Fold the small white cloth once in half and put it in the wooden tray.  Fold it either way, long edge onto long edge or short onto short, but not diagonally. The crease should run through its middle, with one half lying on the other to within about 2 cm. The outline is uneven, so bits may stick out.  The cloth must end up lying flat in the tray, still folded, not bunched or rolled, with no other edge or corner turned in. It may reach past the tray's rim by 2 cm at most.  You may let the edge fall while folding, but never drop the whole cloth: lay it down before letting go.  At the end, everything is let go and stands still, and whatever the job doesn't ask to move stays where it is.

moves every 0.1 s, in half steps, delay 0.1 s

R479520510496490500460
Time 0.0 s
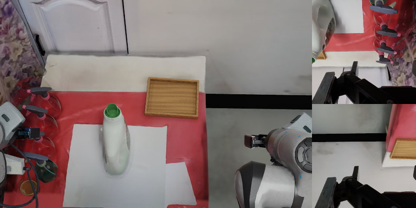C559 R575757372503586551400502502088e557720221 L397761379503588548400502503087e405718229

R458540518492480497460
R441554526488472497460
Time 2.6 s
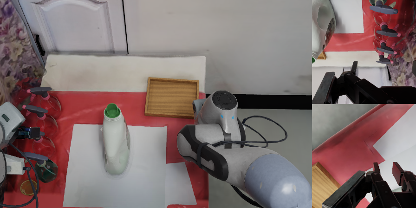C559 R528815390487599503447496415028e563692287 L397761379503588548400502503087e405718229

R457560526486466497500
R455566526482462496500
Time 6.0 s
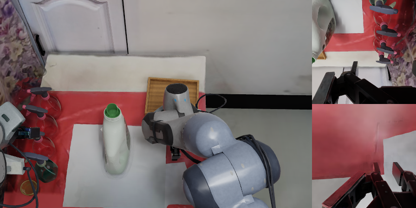C559 R513848396502597474504474403028e537708325 L397761379503588548400502503087e405718229

R505506492
R505508490
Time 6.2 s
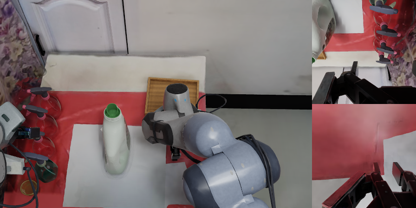C559 R513849396502597474504474404028e537708325 L397761379503588548400502503087e405718229

R507510487
R508512485
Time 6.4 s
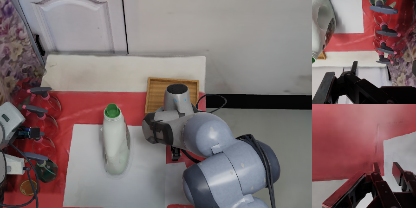C559 R514849395502596474504474404028e537708325 L397761379503588548400502503087e405718229

R508512483
R506514482
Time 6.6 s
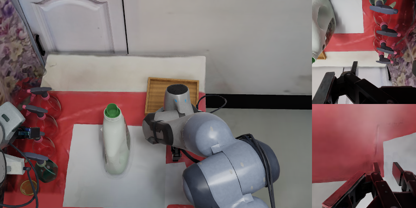C559 R514850395502596473504473404028e536708325 L397761379503588548400502503087e405718229

R504514482
R500516484
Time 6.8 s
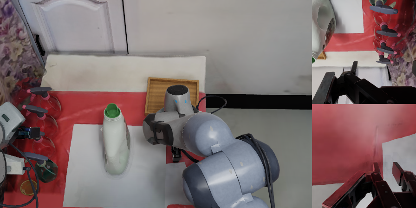C559 R514850394503596473504473404028e536708326 L397761379503588548400502503087e405718229

R500518484
R498520484
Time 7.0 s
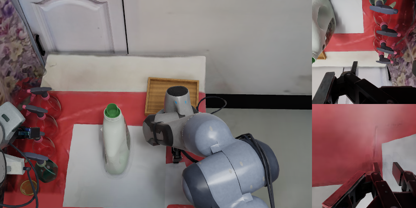C559 R514851394503596473505472404029e536708326 L397761379503588548400502503087e405718229

R499520486
R499520486
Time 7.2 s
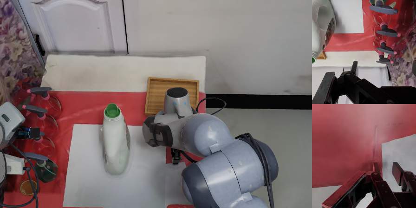C559 R514852393503596473505472404029e536709326 L397761379503588548400502503087e405718229

R499518486
R499518486
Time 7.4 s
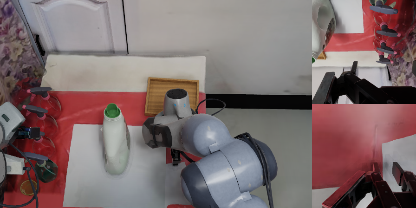C559 R514854393503596473505472404029e536709327 L397761379503588548400502503087e405718229

R500518484
R500518484
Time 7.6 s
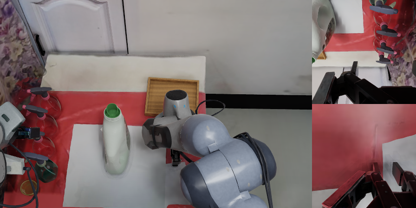C559 R514855392503596473505472404029e535710327 L397761379503588548400502503087e405718229

R500500500500500500500
hold
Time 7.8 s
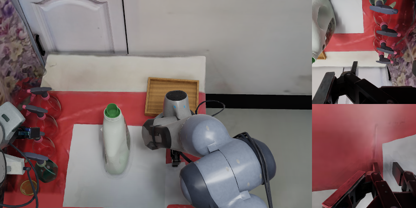C559 R514855392503596473505472404028e535710327 L397761379503588548400502503087e405718229

R500498500
hold
R500500500500500500472
R500502498500500500472
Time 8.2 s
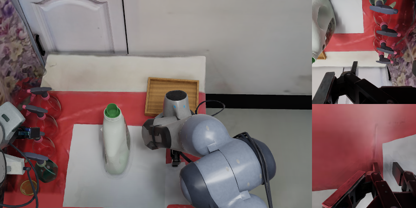C559 R514855392503596472505472404028e535710327 L397761379503588548400502503087e405718229

R500502498500500500473
R500502498500500500488
